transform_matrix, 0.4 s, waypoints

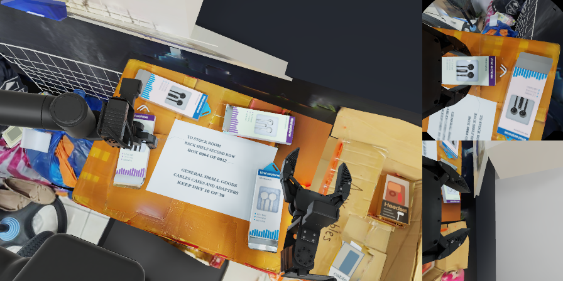R 485 -286 211, 96 12 -27, 12 -99 0, 101. L 340 161 8, 0 0 -100, 32 -95 0, 80. Camera 246 -118 1001, 19 9 -98, 44 -90 0
right matrix: 0.263 0.123 0.957 0.485 0.033 -0.992 0.118 -0.286 0.964 0.000 -0.265 0.211; gripper: 0.101
left matrix: 0.949 0.316 -0.002 0.340 0.316 -0.949 -0.001 0.161 -0.003 0.000 -1.000 0.008; gripper: 0.080

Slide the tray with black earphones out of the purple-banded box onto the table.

right matrix: 0.264 0.123 0.957 0.485 0.033 -0.992 0.118 -0.286 0.964 0.000 -0.266 0.211; gripper: 0.100
left matrix: 0.955 0.296 0.008 0.347 0.296 -0.955 0.003 0.155 0.009 0.000 -1.000 0.070; gripper: 0.066
